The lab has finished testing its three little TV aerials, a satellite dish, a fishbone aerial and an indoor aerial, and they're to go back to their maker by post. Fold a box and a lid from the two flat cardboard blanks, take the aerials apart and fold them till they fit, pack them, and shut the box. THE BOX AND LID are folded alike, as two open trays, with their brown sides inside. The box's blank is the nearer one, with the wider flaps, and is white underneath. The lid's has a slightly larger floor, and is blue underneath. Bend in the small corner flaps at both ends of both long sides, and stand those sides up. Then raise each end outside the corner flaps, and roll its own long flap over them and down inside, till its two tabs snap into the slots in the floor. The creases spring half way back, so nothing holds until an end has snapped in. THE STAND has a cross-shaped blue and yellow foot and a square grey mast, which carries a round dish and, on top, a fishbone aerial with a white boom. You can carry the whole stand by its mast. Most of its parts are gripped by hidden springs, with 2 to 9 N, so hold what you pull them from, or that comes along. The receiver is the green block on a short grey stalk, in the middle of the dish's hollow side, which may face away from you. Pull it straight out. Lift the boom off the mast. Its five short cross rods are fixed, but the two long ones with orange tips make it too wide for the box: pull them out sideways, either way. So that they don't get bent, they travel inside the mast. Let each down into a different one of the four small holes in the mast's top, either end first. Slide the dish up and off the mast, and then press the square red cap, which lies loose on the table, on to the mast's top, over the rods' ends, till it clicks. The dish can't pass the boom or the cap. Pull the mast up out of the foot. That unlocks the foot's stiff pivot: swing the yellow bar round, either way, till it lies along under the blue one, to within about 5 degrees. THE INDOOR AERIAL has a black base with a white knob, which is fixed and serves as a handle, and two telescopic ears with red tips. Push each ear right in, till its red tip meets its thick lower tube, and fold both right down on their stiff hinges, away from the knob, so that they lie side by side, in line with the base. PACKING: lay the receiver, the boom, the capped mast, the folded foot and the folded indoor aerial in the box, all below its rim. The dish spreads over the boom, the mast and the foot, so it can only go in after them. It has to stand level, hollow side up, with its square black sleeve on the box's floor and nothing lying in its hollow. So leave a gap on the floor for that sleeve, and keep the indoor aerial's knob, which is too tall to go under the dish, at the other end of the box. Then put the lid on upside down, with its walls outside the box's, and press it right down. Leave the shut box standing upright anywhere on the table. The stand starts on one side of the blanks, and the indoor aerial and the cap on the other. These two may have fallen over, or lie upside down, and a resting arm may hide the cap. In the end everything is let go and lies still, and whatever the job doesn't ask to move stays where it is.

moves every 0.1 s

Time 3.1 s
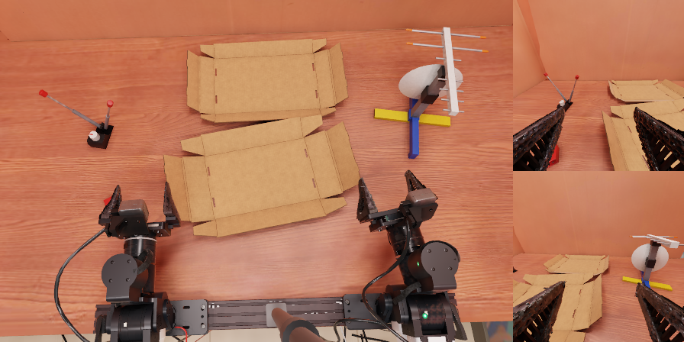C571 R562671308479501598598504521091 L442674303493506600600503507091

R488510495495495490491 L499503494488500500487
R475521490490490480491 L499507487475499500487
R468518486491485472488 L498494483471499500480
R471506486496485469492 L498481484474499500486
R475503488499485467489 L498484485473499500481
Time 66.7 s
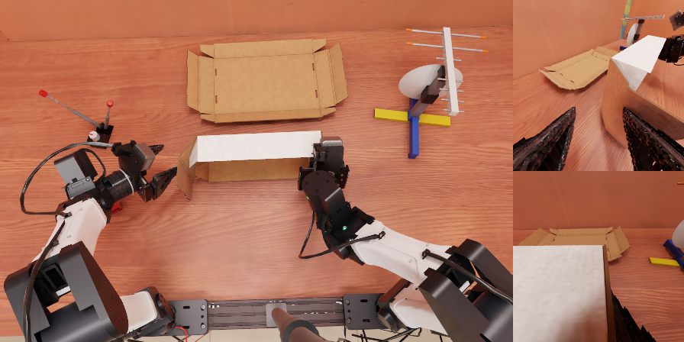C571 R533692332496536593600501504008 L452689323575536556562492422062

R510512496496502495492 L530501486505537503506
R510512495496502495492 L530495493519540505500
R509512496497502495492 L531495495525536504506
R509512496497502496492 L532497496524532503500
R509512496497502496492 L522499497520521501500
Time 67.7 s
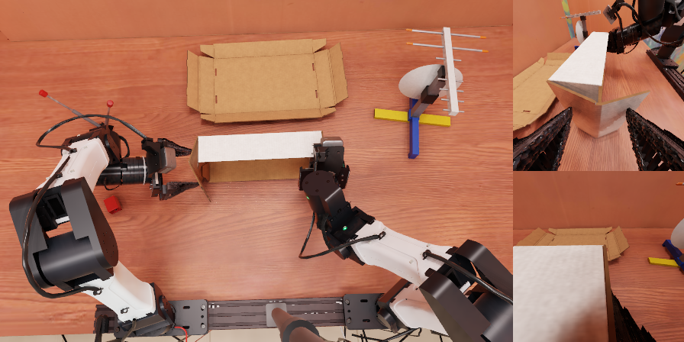C571 R533692332496536593600500504008 L465689318592535516517503401071

R508512496496501496492 L504501500
R508512496496501496492 L504501500
R508512496497501496492 L504501500
R508512496497501496492 L504501500
R508512496497501496492 L503501499
R508512496497501496492 L502501499
R508512496496501496492 L502500500
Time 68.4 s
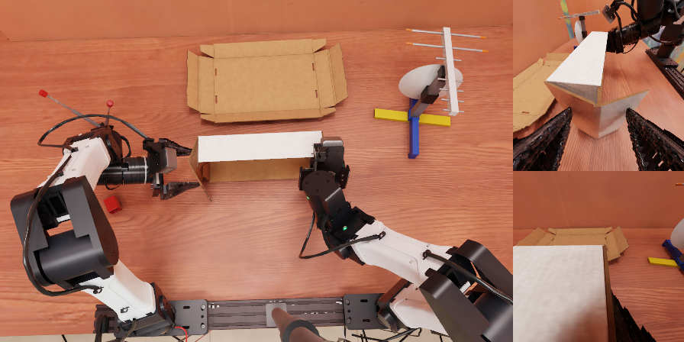C571 R534692332496536593600500504008 L466689318592535516515503401071

R508512496496501496492 L502500500
R508512496497501496492 L502500499
R508511496497501496492 L502500499
R508512496497501496492 L502500499
R508512496497501496492 L502499499
R508512496497501496492 L502499499
R508512496496501496492 L502500499
R508512496496501496492 L502500499
R508512496497501496492 L502499499
R508512496497501496492 L502499499
R508512496497501496492
R508512496497501496492
R508512496496501496492 L505501499500500498500
R508512496496501496492 L508502500501500497500
R507512496497501496492 L511502499501500497500
R506512496497501496492 L512503496499499496500
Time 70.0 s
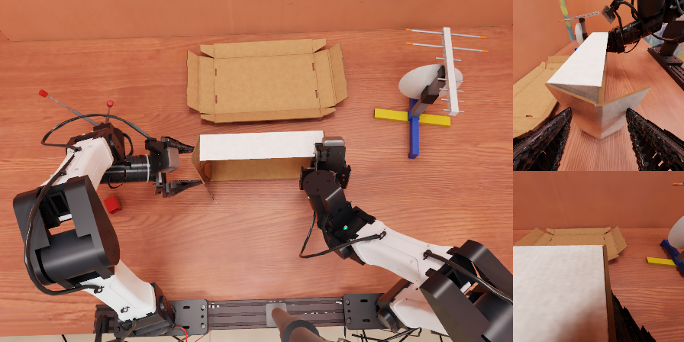C571 R535692332498536593600500502008 L467689320593534517515508401071

R505512495497500496492 L514502496497485495500
R504512495496499496492 L515501497497473495500
R503512495496499496492 L515492493485462490500
R502512495496498496492 L513493495477456484500
R501512495496498496492 L509499500475451482490
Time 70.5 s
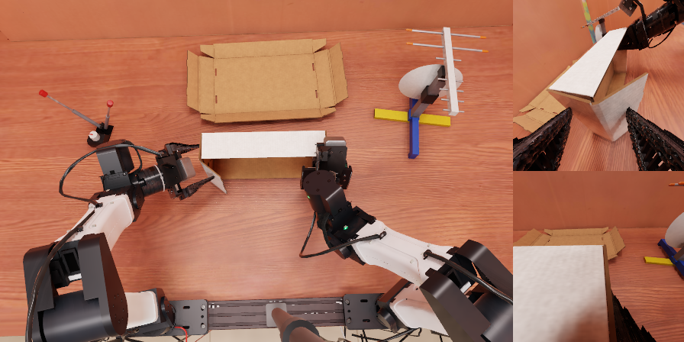C571 R535692332499536593600500501008 L471690323583529548541528413069

R501512495496498496492 L505500506477445480490
R501512495496498496492 L500502511479443479487
R499512495496497496492 L493505515481444479491
R497512495496495496492 L487507515486446483490
R496512495496494497492 L483508512491447487494
